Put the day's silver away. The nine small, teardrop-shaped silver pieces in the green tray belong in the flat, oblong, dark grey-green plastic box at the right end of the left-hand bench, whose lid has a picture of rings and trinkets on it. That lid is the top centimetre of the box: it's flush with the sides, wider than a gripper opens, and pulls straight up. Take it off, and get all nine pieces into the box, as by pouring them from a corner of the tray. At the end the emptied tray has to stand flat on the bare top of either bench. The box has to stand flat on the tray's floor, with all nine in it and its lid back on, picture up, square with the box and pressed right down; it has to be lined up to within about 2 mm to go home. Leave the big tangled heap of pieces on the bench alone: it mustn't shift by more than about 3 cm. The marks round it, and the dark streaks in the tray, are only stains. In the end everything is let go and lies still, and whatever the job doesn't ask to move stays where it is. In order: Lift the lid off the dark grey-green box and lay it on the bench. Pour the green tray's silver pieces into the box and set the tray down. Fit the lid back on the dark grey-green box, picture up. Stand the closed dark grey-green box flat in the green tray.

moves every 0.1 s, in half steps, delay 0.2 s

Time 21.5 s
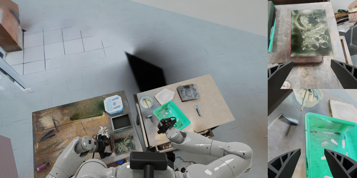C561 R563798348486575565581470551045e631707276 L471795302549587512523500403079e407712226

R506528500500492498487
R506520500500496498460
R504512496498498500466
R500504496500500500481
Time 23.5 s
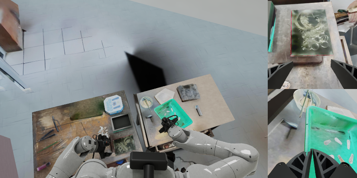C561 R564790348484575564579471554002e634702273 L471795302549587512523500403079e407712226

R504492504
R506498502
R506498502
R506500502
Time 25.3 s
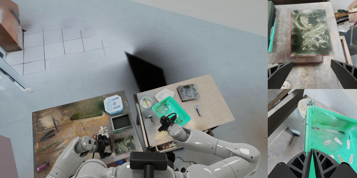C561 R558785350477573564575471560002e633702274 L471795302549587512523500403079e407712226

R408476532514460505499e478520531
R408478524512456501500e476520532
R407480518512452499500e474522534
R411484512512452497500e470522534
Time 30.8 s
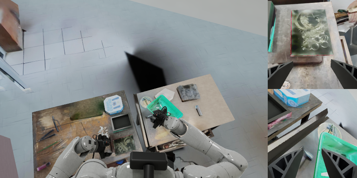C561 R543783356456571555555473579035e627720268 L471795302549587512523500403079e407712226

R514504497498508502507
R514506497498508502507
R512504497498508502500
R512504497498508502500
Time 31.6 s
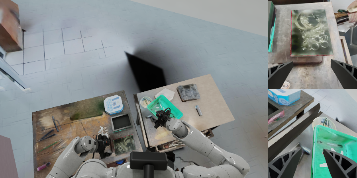C561 R547783355460571558565477573042e628720264 L471795302549587512523500403079e407712226

R508502497498506502500
R512502499498506502500
R512504497498506502500
R512504499498508502500
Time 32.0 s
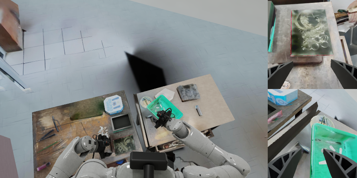C561 R549783355461571559568479571042e629720263 L471795302549587512523500403079e407712226

R510504497498506502500
R508504497498504500500
R506504498
R502504498
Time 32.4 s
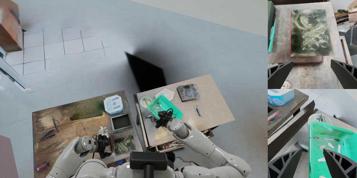C561 R550783355462571560571481568042e629720262 L471795302549587512523500403079e407712226

R502504498
R502502498
R502502498
R502504498
R502504498
R502504498
R502504498
R502504498
R502504498
R502504498
hold
R504512500
R506522502500500502500
R506528502
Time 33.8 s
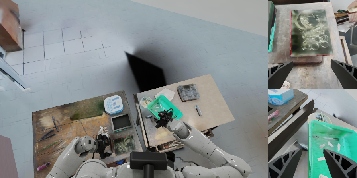C561 R551784355463571560571481567042e629720262 L471795302549587512523500403079e407712226

R504528502500498502500
R502528502500496504500
R504528502
R506528504
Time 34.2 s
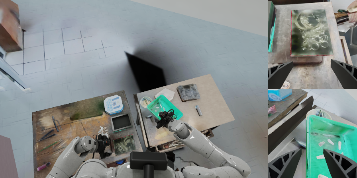C561 R552788355462570560571481567042e629721262 L471795302549587512523500403079e407712226

R502526504498498502500
R500528502498498502490
R500524506500498500490
R496514504500498500494
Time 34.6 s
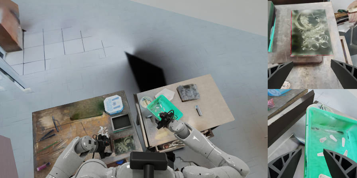C561 R554794356460570559571483569040e628722262 L471795302549587512523500403079e407712226

R496504504502500502467
R496498502502500502468
R498500500500500500482
hold
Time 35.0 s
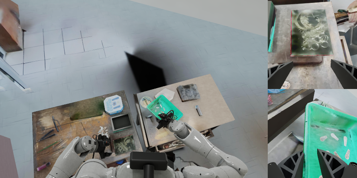C561 R554797357459570559570483569019e627723263 L471795302549587512523500403079e407712226

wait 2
R496488500
R498476500500500498498
R500468502503500492498
R502466506505500488498
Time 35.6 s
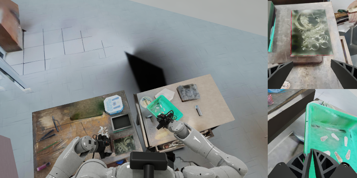C561 R554796356460571558570483569002e627723263 L471795302549587512523500403079e407712226

R498466506503500486498
R500466506503500484498
R496464506505500484498
R496466504505500486498
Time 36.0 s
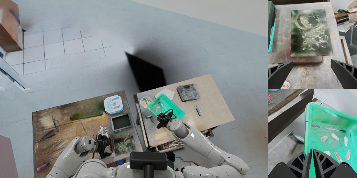C561 R555791356467574559569476569002e628722263 L471795302549587512523500403079e407712226

R494478504504498494498
R496490504
R498496502
hold
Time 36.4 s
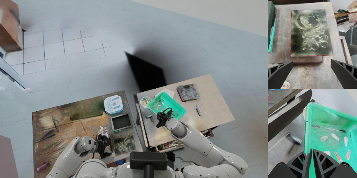C561 R554786357473575560567469568002e627722265 L471795302549587512523500403079e407712226

hold
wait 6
R494500504e498504504
R481494509502494502498e493506508
R461488515506486504498e489510511
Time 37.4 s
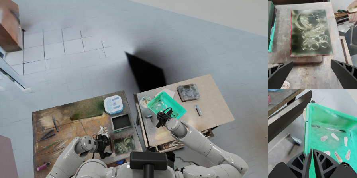C561 R554786357472575561566469568002e627722265 L471795302549587512523500403079e407712226

R444482522508480507498e485514517
R430478523509474509499e478518523
R420476521512468507498e476518526
R417478516512462505498e472518530
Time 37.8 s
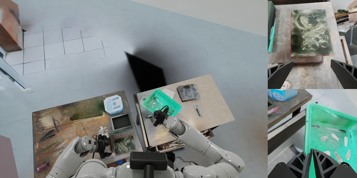C561 R545783360463571560559468574002e625724268 L471795302549587512523500403079e407712226

R415480510510458501499e468520534
R422484505510456495499e466518536
R426488499511454493498e463516538
R436498492507454486498e463514538
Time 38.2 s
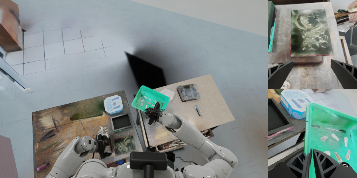C561 R529779362445566552535462586002e619727274 L471795302549587512523500403079e407712226

R451506489505456480499e461512538
R461508489507460480499e464510534
R474512492505466478499e468506530
R486516493503470478499e470504528
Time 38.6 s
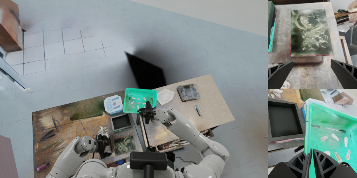C561 R517779360439571536500455589002e612729281 L471795302549587512523500403079e407712226

R492512495503476480499e474504522
R496510498501484484499e479502517
R494504498501490492499e487502511
Re494500506
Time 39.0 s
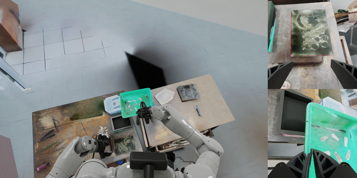C561 R516782359444578526476454586002e608730286 L471795302549587512523500403079e407712226

hold
hold
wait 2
R496504500513500491498
R494508500527500482499
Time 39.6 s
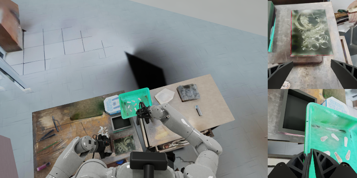C561 R515782358446580524471455584002e606730287 L471795302549587512523500403079e407712226

R491508491531498480499
R493510489531498480499
R493508485532500478499
R493506484532500478499
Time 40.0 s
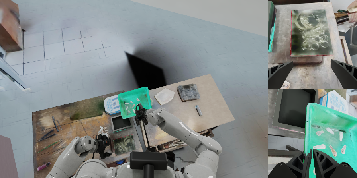C561 R515783359456580540465443575002e606731287 L471795302549587512523500403079e407712226

R487500481531498480499
R487494483531498480499
R485488483532498478499
R485484481532498478499
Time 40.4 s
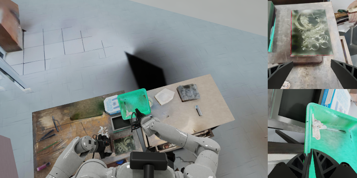C561 R514784358469574559455434560002e605731287 L471795302549587512523500403079e407712226

R481482479531496480499
R483482479531498480499
R483484479527498480499e468526492
R483488479525498482499e469536478
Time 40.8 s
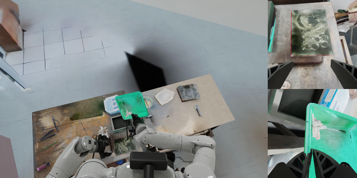C561 R512780355480562576444429543002e601732290 L471795302549587512523500403079e407712226

R489496479521500487499
R489496483517500489499
R491500487513500491499e482530473
R491500487513500491499e483536459
